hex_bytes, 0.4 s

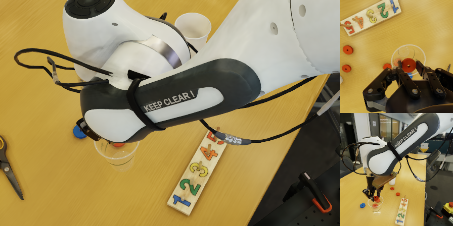R -108 738 429, 0 100 0, -77 0 -63, 37. Camera 872, 0 84 54, 100 0 0

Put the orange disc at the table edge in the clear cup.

7EC82D9AB800800800FFF
